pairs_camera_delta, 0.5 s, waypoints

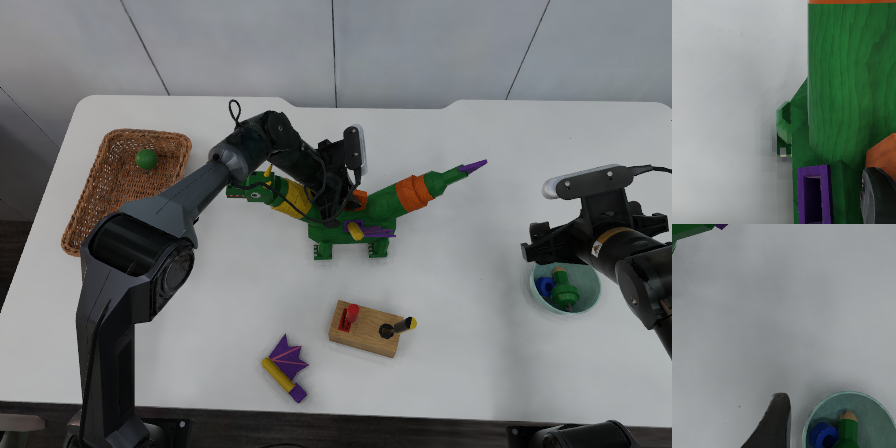R 321 -1 637, 9 -23 97, 96 -24 -14, 81. L 30 -44 818, 59 37 72, 7 86 -50, 12. Camera 855, -3 -44 -90

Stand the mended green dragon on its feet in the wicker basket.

R: position x=+0 y=+0 z=+0 grip=+1 | L: position x=+7 y=-28 z=-45 rotation rx=+3.7 ry=+3.3 rz=-2.8 grip=-12
